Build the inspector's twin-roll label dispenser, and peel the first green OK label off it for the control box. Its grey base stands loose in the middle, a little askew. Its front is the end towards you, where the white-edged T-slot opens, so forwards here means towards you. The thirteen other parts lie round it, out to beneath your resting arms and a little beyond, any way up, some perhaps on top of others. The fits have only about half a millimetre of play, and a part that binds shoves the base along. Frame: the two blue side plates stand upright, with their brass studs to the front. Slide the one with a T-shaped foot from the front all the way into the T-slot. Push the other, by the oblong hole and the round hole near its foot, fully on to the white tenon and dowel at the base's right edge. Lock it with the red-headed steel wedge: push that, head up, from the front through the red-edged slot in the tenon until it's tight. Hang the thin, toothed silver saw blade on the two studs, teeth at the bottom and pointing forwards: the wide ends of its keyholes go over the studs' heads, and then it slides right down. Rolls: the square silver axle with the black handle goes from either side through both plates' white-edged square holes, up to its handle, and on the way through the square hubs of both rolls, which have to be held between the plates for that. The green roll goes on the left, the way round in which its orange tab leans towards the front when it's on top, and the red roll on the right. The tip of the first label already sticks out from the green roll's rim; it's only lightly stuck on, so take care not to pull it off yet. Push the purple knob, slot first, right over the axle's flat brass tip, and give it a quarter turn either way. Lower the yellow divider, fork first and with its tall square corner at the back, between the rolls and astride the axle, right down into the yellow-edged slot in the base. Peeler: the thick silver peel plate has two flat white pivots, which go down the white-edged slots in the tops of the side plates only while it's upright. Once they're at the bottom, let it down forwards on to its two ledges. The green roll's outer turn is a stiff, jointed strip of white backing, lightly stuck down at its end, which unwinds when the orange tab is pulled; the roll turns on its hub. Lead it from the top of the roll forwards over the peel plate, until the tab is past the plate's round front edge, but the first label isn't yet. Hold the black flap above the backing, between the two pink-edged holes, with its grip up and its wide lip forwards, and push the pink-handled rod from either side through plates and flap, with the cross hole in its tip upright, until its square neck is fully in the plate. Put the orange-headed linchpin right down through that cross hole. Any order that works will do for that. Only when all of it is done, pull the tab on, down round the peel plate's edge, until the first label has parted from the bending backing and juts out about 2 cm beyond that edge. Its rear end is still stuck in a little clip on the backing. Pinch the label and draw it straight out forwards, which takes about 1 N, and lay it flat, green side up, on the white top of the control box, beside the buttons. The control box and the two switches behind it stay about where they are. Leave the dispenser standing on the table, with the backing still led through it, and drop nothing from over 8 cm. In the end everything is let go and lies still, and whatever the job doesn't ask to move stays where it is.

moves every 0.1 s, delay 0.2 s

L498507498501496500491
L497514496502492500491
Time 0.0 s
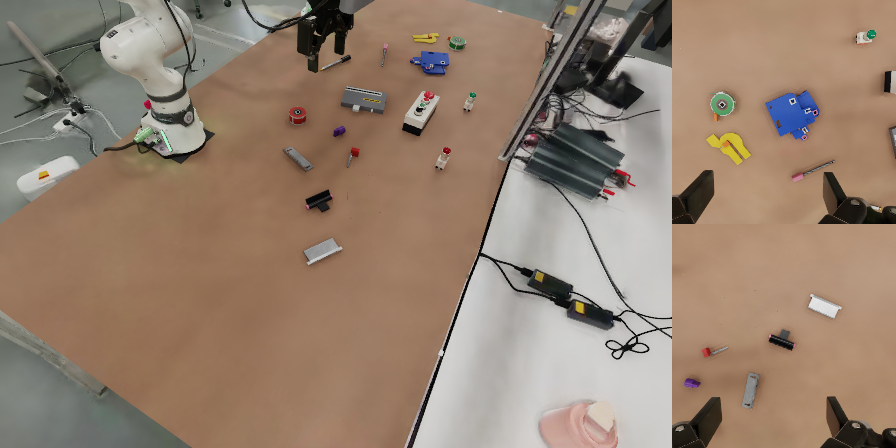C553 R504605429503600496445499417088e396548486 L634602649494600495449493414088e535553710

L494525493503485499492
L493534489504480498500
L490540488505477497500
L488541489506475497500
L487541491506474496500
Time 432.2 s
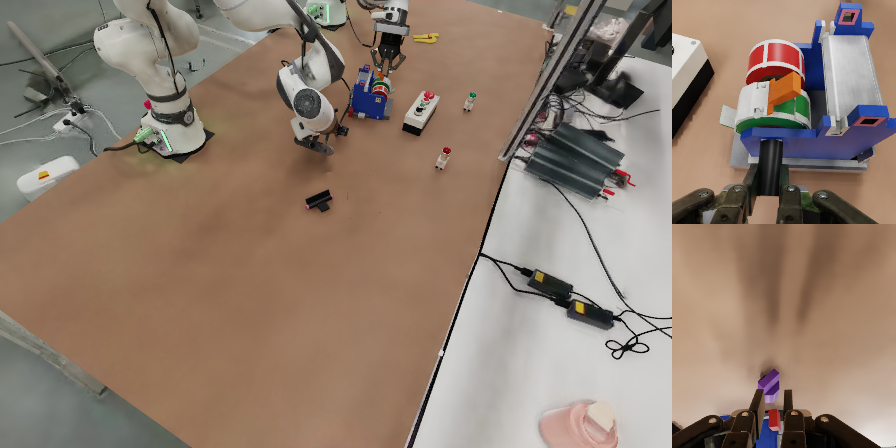C553 R512703501521573565406496535020e425563460 L557696569489582444402498517020e515564673

R510500507505502494500
R509499505505502495500
R509499504504502496500
R509498503504502496500
R509498503503502496500
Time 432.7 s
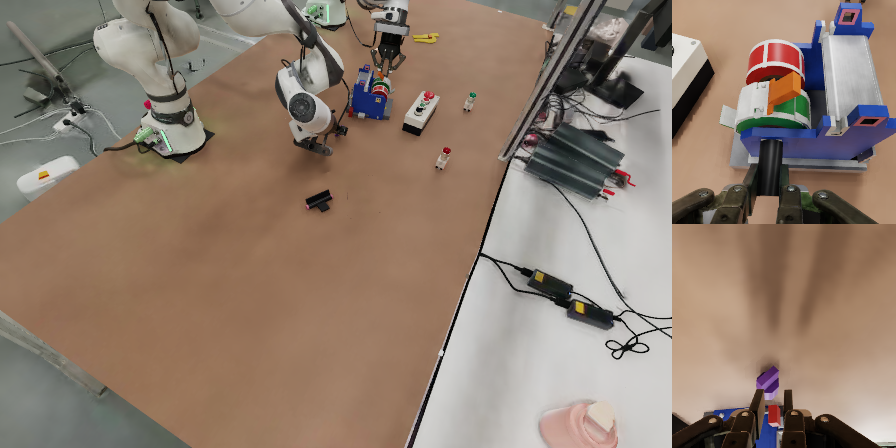C553 R512704502523571566406498535020e425565457 L557696569489582444402498517020e515564673

R509498502503502496500
R508499502503501497500
R506499501502500498500
R506499500
R505499500
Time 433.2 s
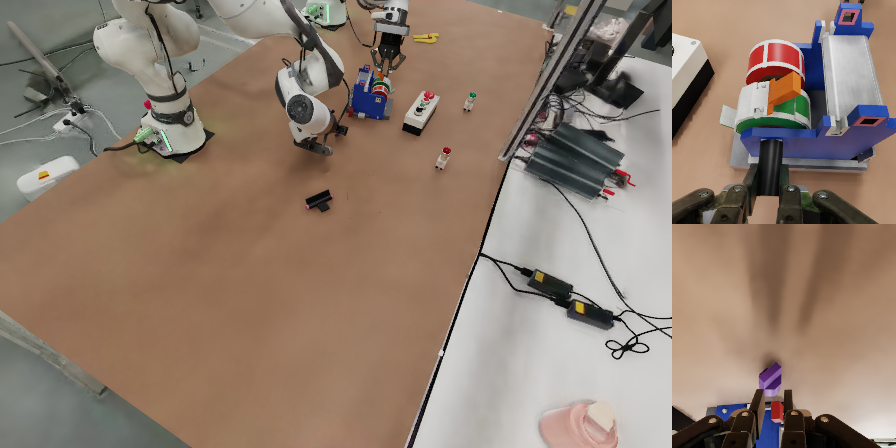C553 R513703503526569567407500536020e425565456 L557696569489582444402498517020e515564673

R504498500
R502499501
hold
hold
hold
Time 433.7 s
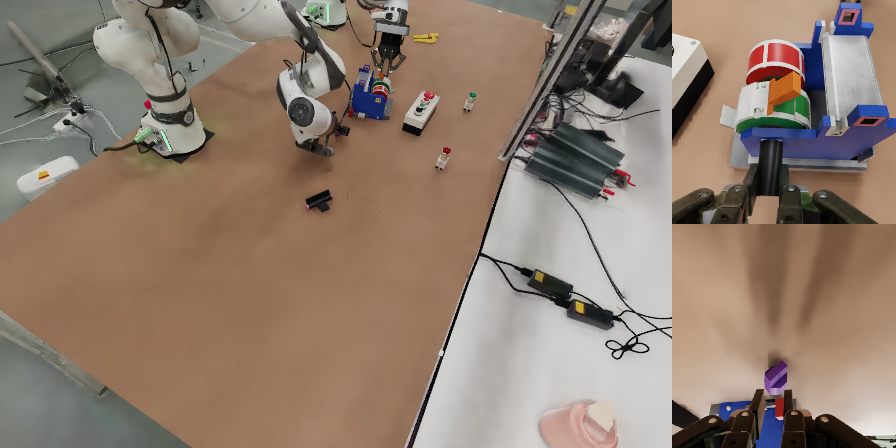C553 R515703503527568568407500536020e426566455 L557696569489582444402498517020e515564673

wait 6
R501505505499503500529
R504510510499505501529
R505514514498506501528
R505517517498505501516
R504517516499504500500
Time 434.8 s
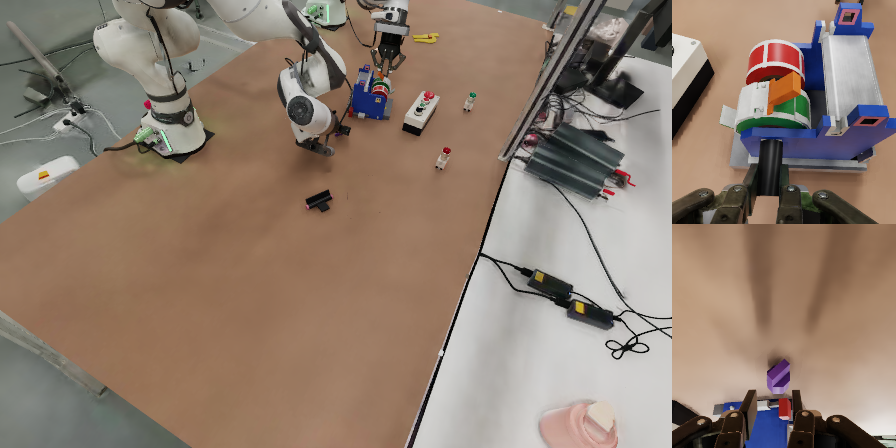C553 R517705505530569566409500541048e428568455 L557696569489582444402498517020e515564673

R505516513
R505512507
R508510505
R509508504
R508507504
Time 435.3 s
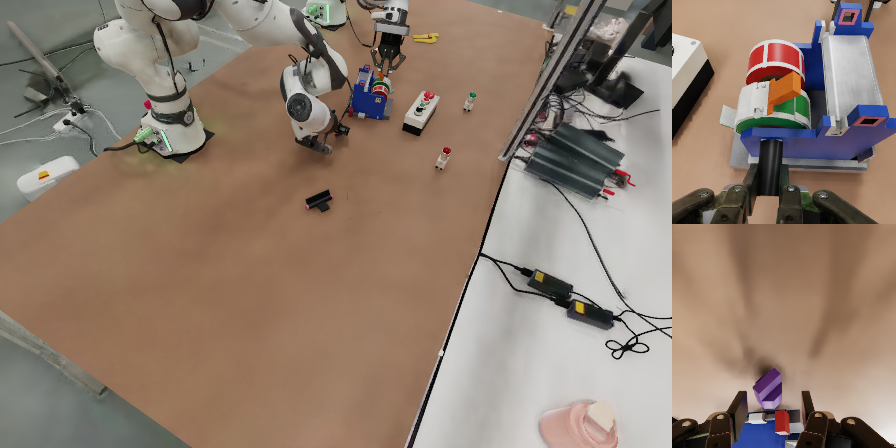C553 R517709510531570565410500543050e431571453 L557696569489582444402498517020e515564673

R508507505
R507507505
R507506504
R507506503
R507506503
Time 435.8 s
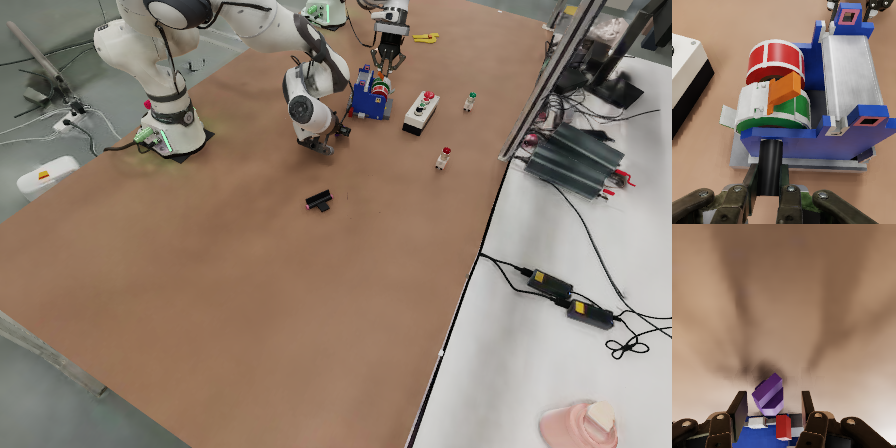C553 R518711512531569565410500543050e433574452 L557696569489582444402498517020e515564673

R506506502
R505505500
R504504499
R504503498
R504502498
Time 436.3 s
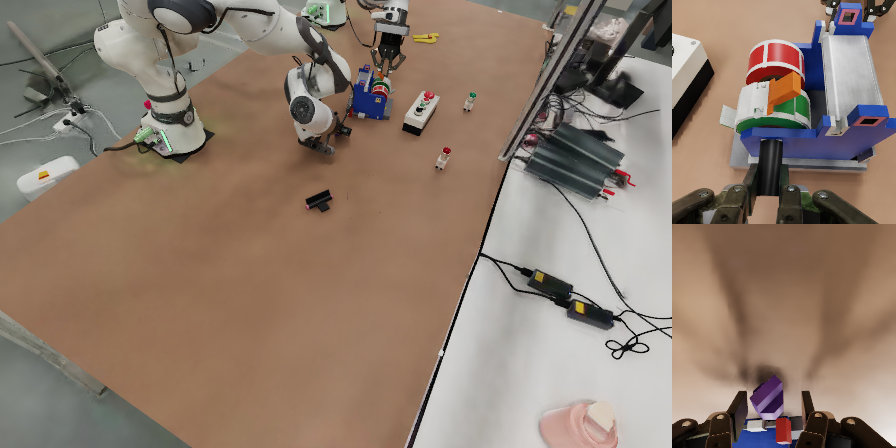C553 R518712513531569565410500543050e434575451 L557696569489582444402498517020e515564673

R504502498
R503502499
R502502500
hold
hold
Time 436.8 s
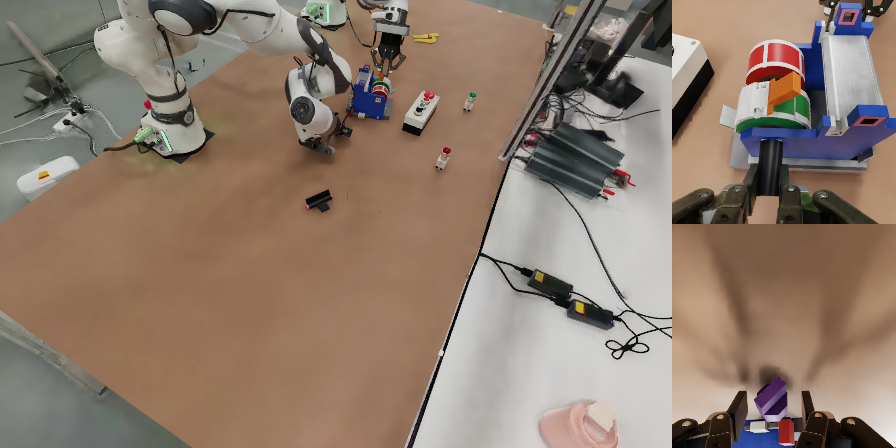C553 R519713512532569565410500543050e435576451 L557696569489582444402498517020e515564673

hold
hold
hold
hold
R500499499499501500460
R500499499499501500460
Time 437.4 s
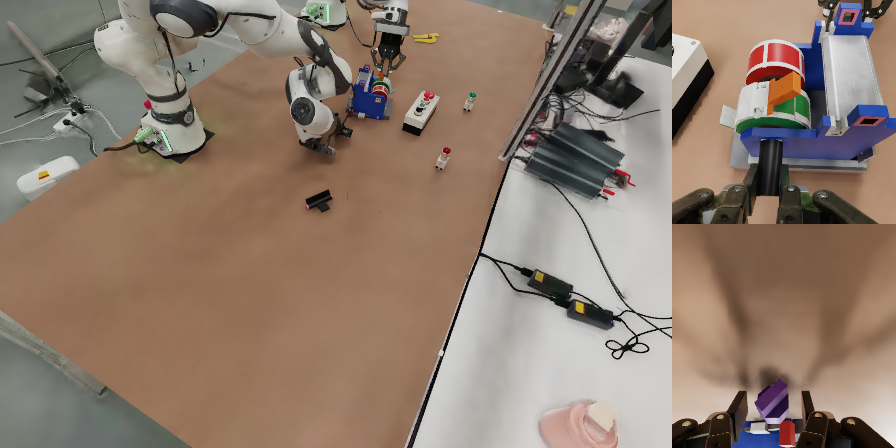C553 R519713513532569565410500543050e435576450 L557696569489582444402498517020e515564673

R500499500500500500460
R499498501500500500467
R499498501500500500474
R499498501500500500474
R499499500500500501474
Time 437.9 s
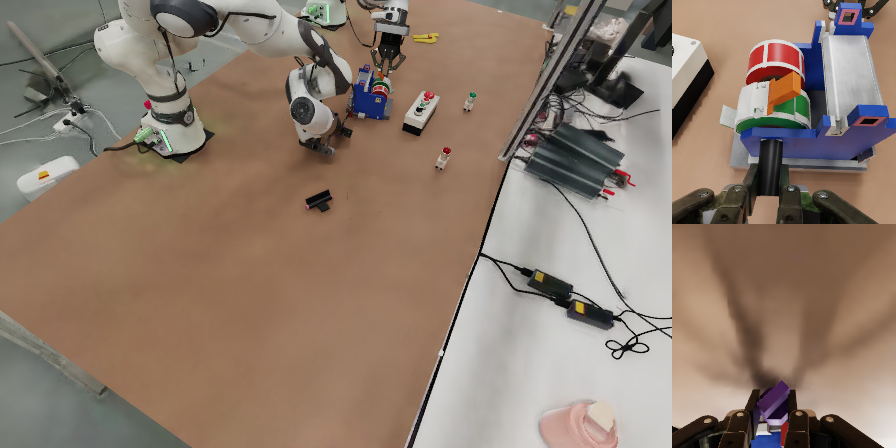C553 R520713513532570564410501544026e435576451 L557696569489582444402498517020e515564673

hold
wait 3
R499492499
R499485499
R499472499
R498461500
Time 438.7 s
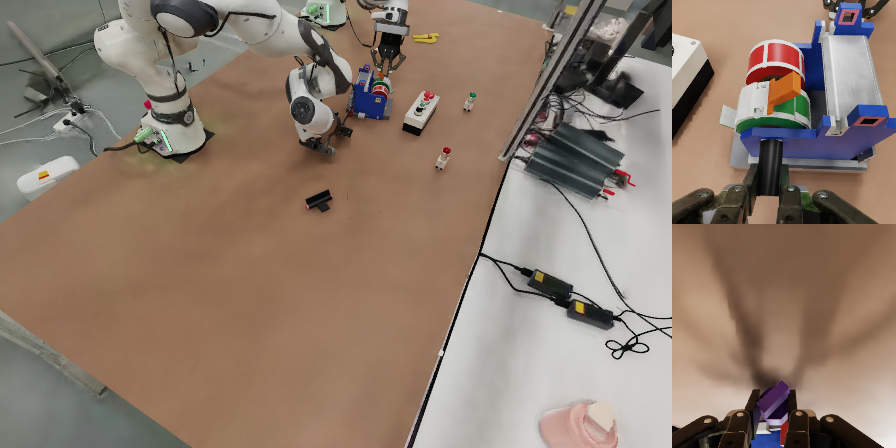C553 R520713513532570564410500545026e434575452 L557696569489582444402498517020e515564673

R495456499
R490457498
R487470496
R485483495498498501490
R486493496
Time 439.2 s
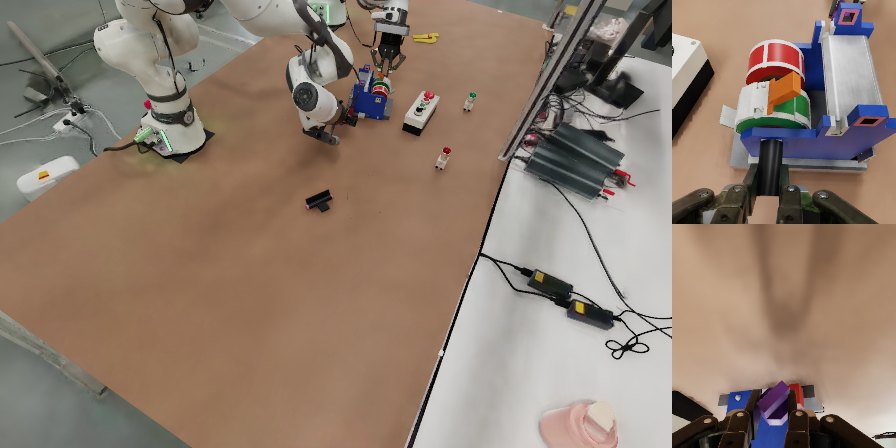C553 R523699514534569564411501546026e430568457 L557696569489582444402498517020e515564673

R488498497
R491499498
R493498498
R494497498
R496497499
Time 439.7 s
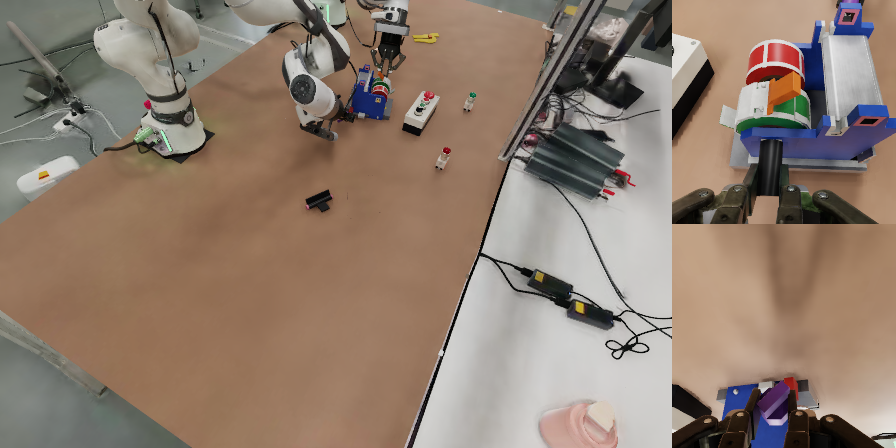C553 R520698513533570564411501545026e427564460 L557696569489582444402498517020e515564673

R497498500
R499498500
hold
hold
hold
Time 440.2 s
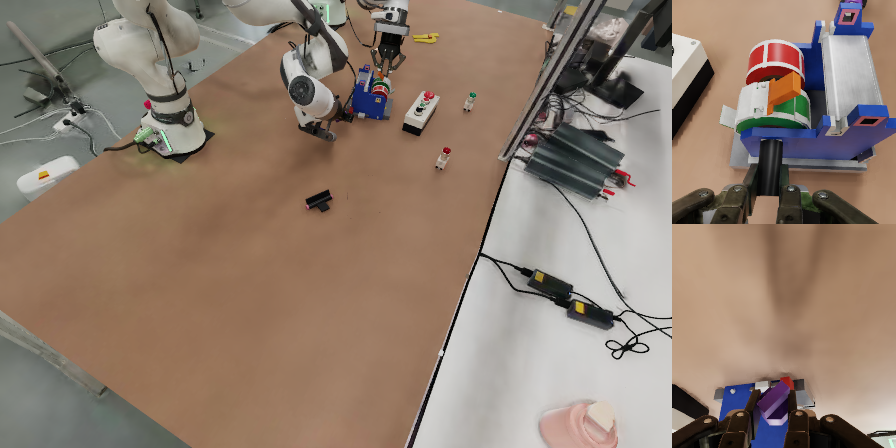C553 R519698513532570564410501544026e426564460 L557696569489582444402498517020e515564673

hold
hold
hold
R506500502502498504490
R511500503503497508490
R521498504505496514490
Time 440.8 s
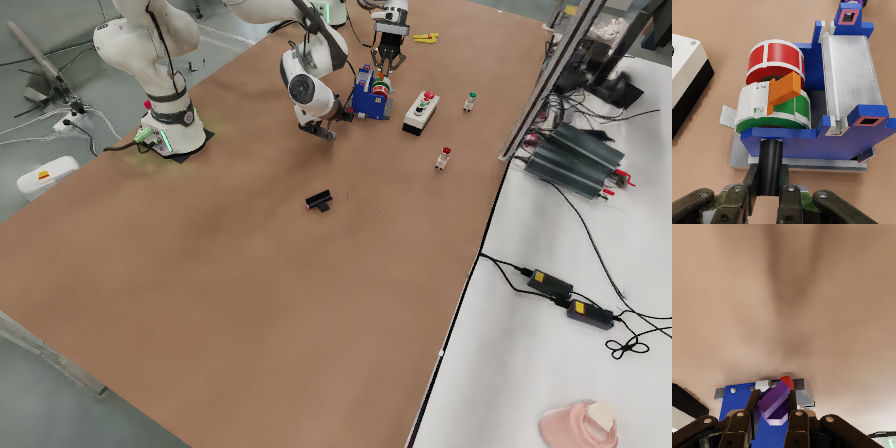C553 R519697513531570564410500543026e426564461 L557696569489582444402498517020e515564673

R531496505506495517490
R539495506508494520490
R544497507509493521490
R546502508510493521490
R548509508512494521490
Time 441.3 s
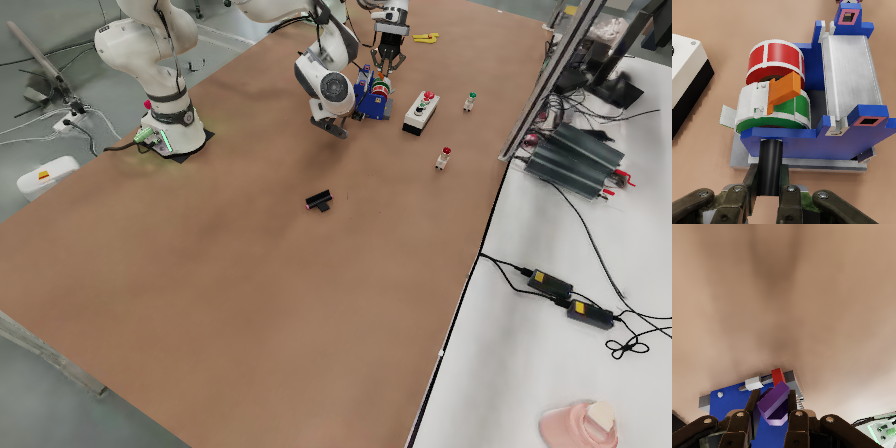C553 R524692515507571570409475534026e432567463 L557696569489582444402498517020e515564673

R548515508513494521490
R548518507513494521490
R546520506513495520490
R545520506512495518490
R541521506511496516490
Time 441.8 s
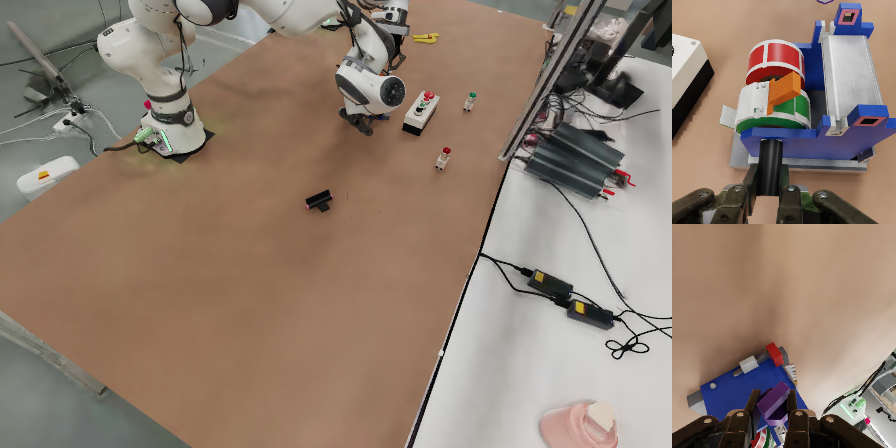C553 R535688518480562576418447522026e446581461 L557696569489582444402498517020e515564673

R538522506510496514490
R532525509508498510490
R526528511506499506490
R521529511504500503490
R516527510503500501490
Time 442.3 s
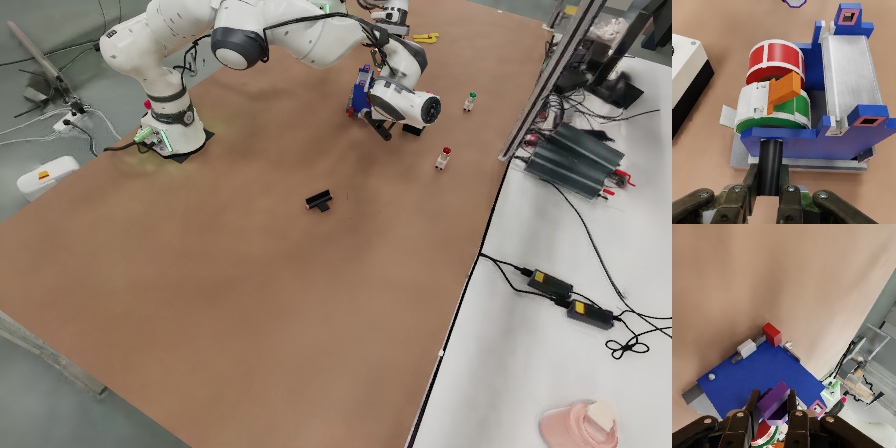C553 R544687521465550579429431512026e458600462 L557696569489582444402498517020e515564673

R512525507
R510524506
R509525506
R508526507
R508526507503501500490
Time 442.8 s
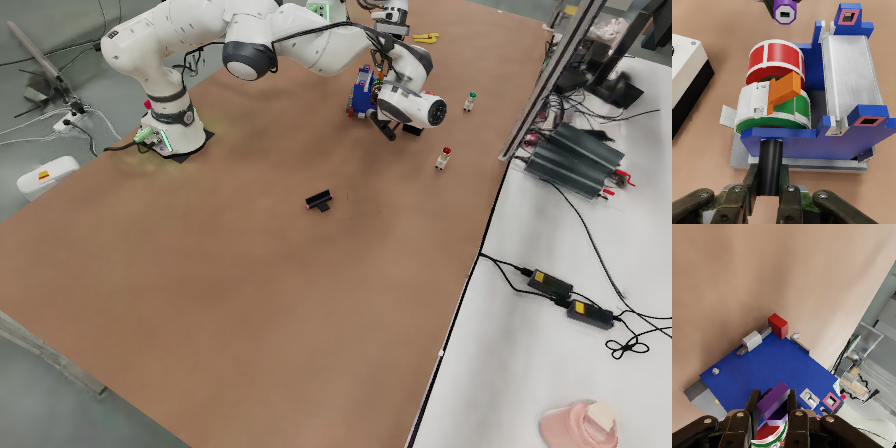C553 R546689524464549579429430511026e461607464 L557696569489582444402498517020e515564673

R508526505503502500490
R508525503503502500490
R508524501503502500490
R508523501503502499490
R508523501502502499490
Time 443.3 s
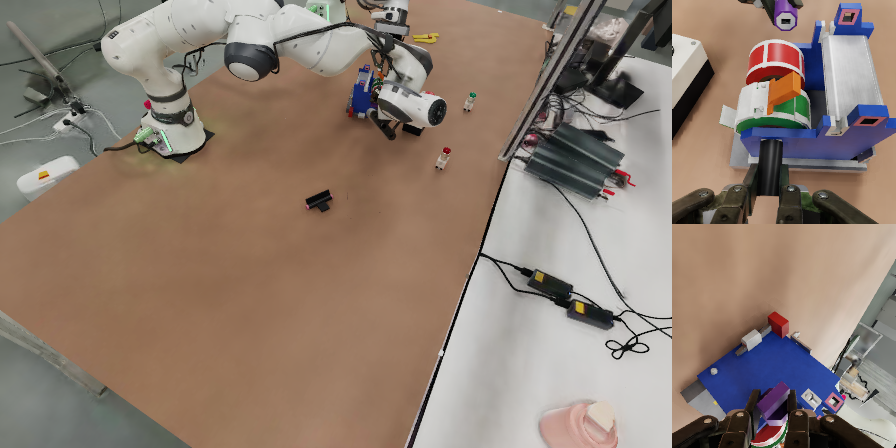C553 R547690525463549579430430511026e462608465 L557696569489582444402498517020e515564673

R507521501
R506518502
R504512503
R503505502
hold
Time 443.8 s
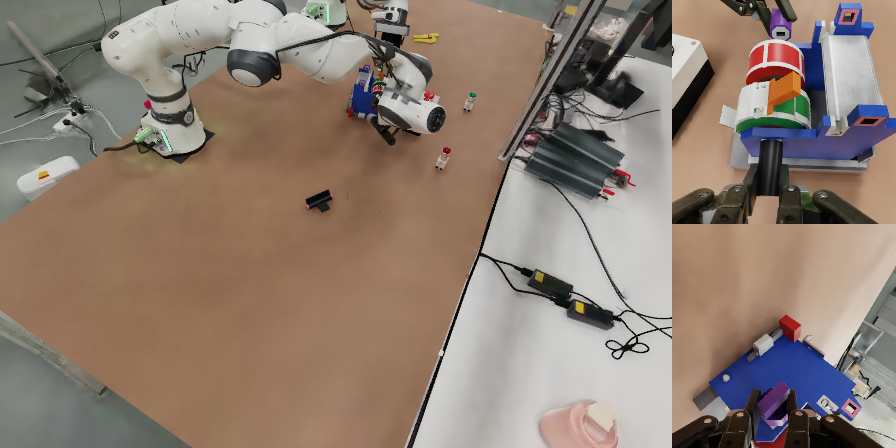C553 R548696526464548580430429511026e463612465 L557696569489582444402498517020e515564673

R500496500
R499495500
R498496500
R498496501
R498496501
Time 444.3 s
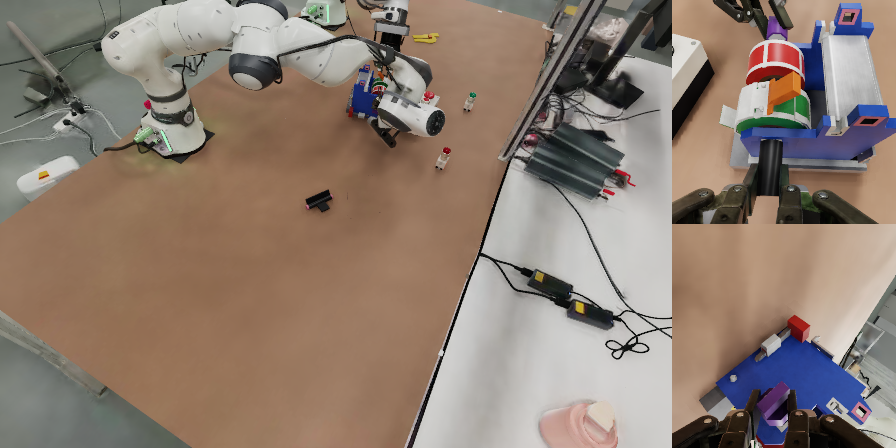C553 R549696526465548580429430511026e463613465 L557696569489582444402498517020e515564673

R498497500
R497498500
R497499500
R496500500
R496500500
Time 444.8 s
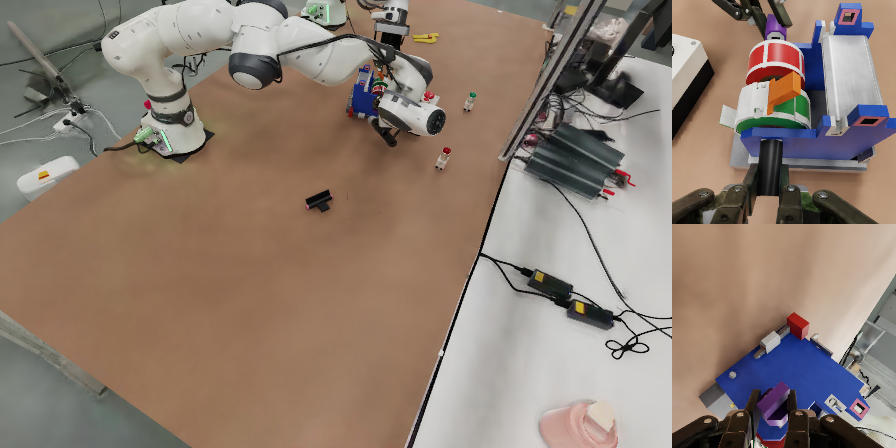C553 R549695526465548581429430511026e463613465 L557696569489582444402498517020e515564673

R497500499
hold
hold
hold
hold
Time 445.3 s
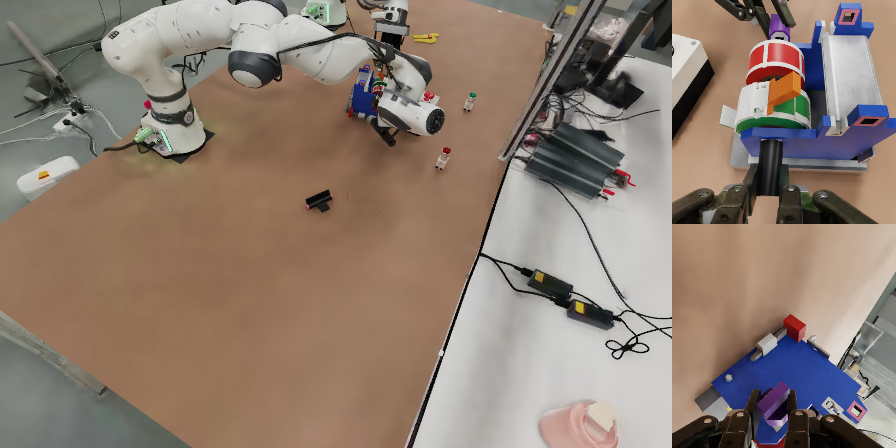C553 R548695526465548580430430511026e463612465 L557696569489582444402498517020e515564673

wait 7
R501500502
R501499503
R501499503
R501499504
R501500503
R501500503
R502500504
R502500505
R502500506
R502501506
R502501506
R502502506
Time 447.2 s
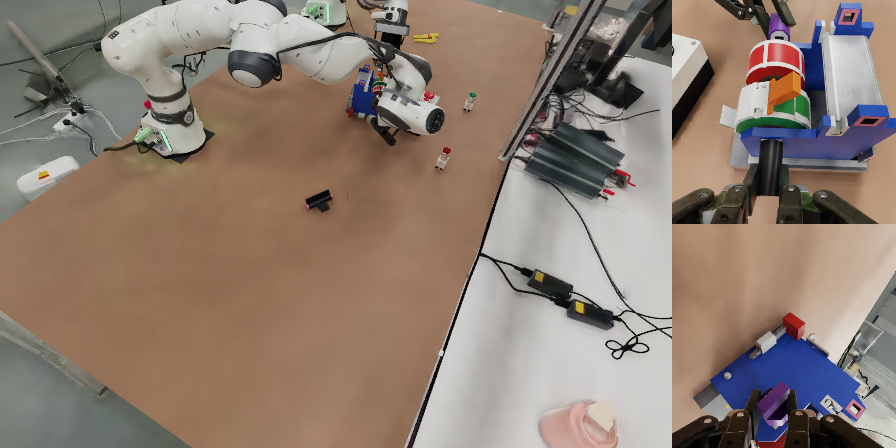C553 R548695527465548581429430511026e463612465 L557696569489582444402498517020e515564673

R502502505
R502502504
R502501503
R502501503
R502501502
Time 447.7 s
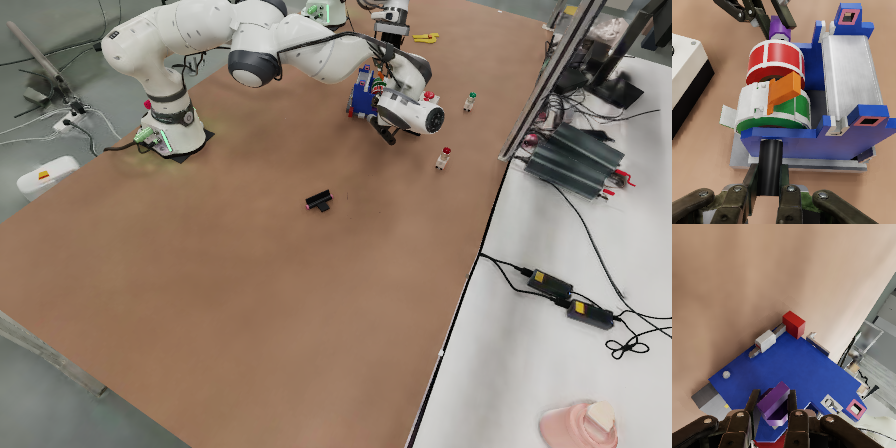C553 R548695528465548581429430511026e463612466 L557696569489582444402498517020e515564673

R502501502
R502501501
hold
hold
R502501499
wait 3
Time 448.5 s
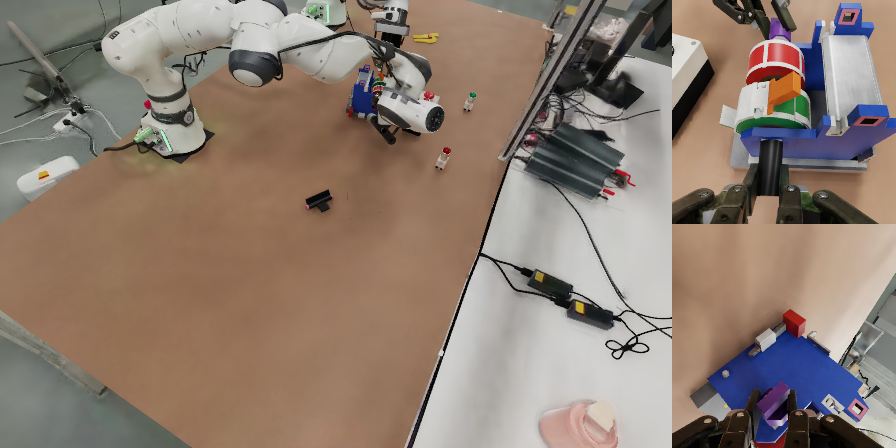C553 R548695528465548580429430511026e463612466 L557696569489582444402498517020e515564673

hold
hold
hold
hold
hold
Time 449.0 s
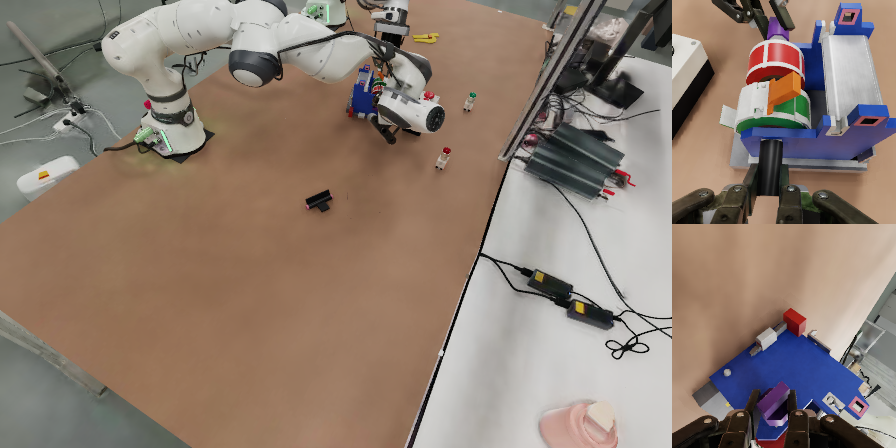C553 R549695528465548581429430511026e463612466 L557696569489582444402498517020e515564673

hold
hold
hold
R498499499
R498499499
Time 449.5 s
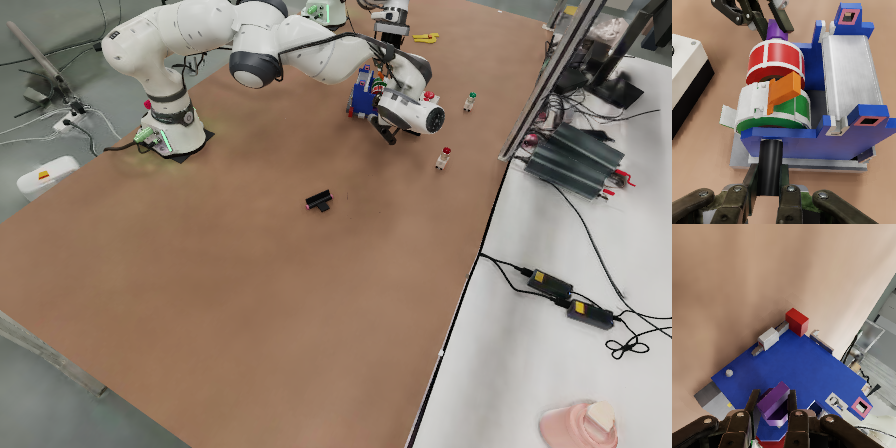C553 R549696528465548581429430511026e463613466 L557696569489582444402498517020e515564673

R497499498
R497499496
R497499495
R497498494
R497498494
R497498494
R497498495
R497498496
R497498498
R498498500
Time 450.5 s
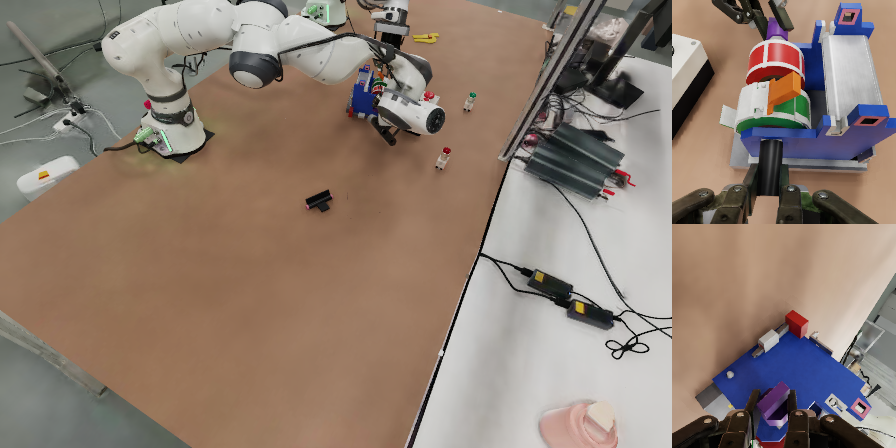C553 R549696527465548581430430511026e463613466 L557696569489582444402498517020e515564673

R498498502
R498498504
R498498504
R498498504
R498498504
R498498504
R498498504
R498499503
R498499502
hold
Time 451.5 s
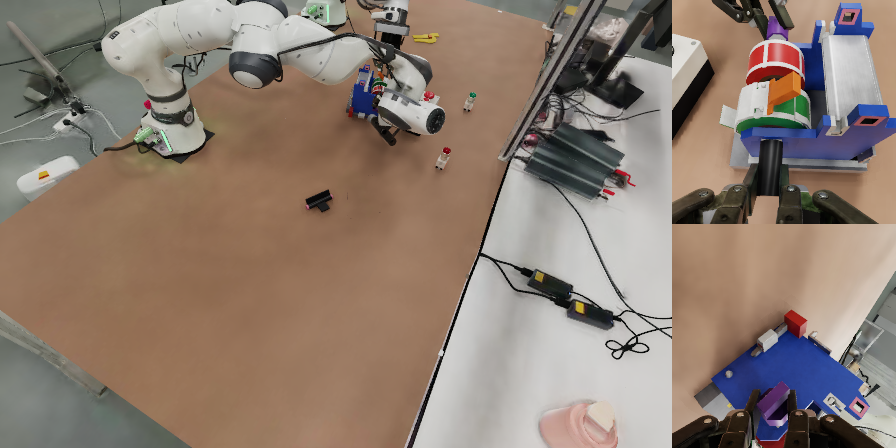C553 R549695528465547581430430511026e463613466 L557696568489582444402498517020e515564673

hold
hold
hold
R501501498
R501502498
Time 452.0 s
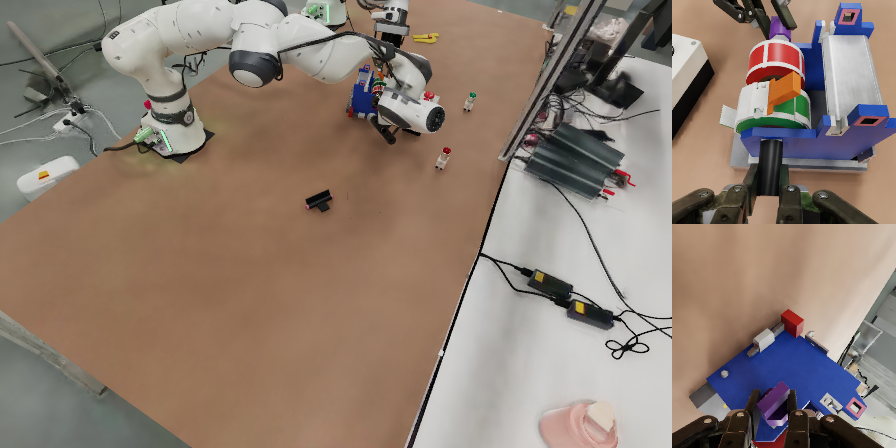C553 R548695528464548580430430510026e463612466 L557696568489582444402498517020e515564673

R501502498
R500502498
R500501498
hold
hold
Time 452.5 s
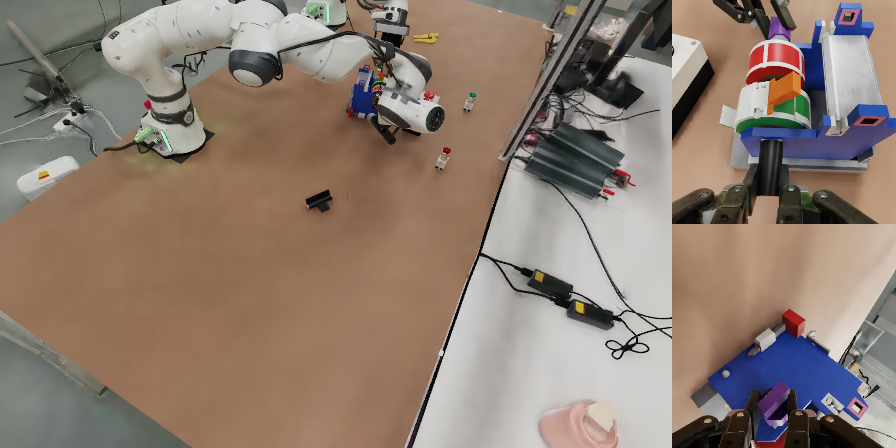C553 R549695528465548581430430511026e463612466 L557696568489582444402498517020e515564673

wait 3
R500500501
R500500502
R501500503
R501500504
R501500505
R501500505
R501500506
R502500507
R502500507
R502500507
R503500507
R503500507
R503500506
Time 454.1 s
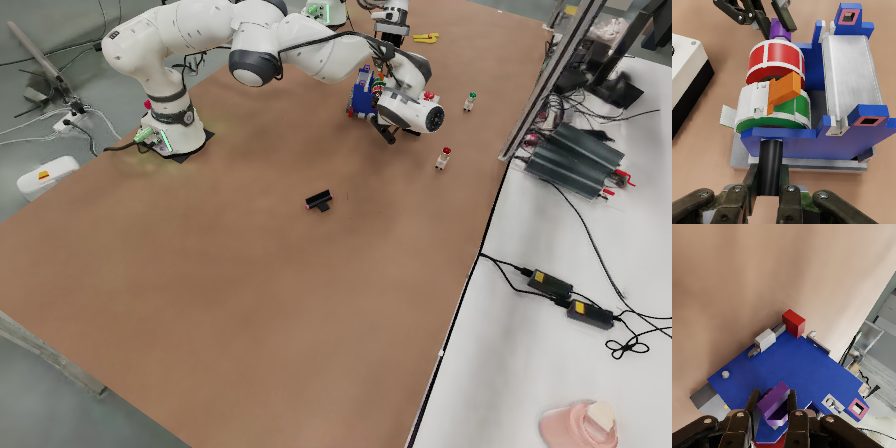C553 R548695529465548580430430511026e463612466 L557696568489582444402498517020e515564673

R503500506
R503500505
R503500505
R503500505
R503500505
R503500505
R503500505
R502500505
R502500505
R502500505
R502500505
R502500505
R502500502
R501500500
R500500498
R500500496
R499501494
R499501492
R499501492
R499501492
R499501492
R499501492
R499501492
R498500493
R498500494
R497500496
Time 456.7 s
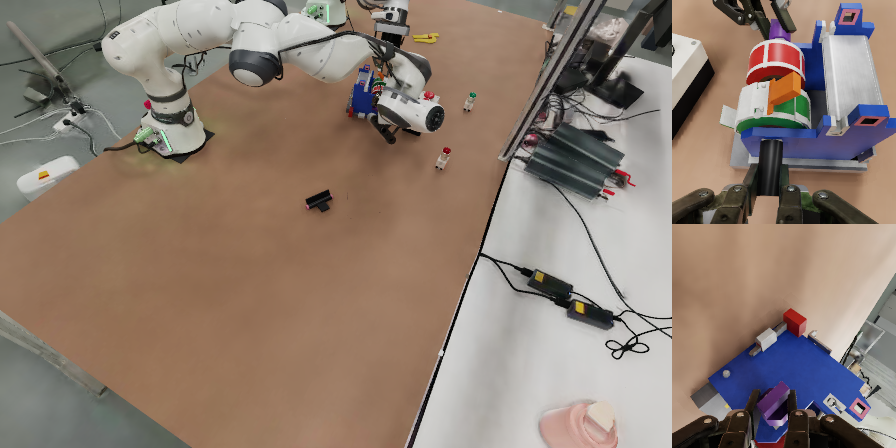C553 R549695528465548580429430512026e463612466 L557696569489582444401498517020e515564673

R497500498
R497500500
R497500501
R497500501
R497500501
hold
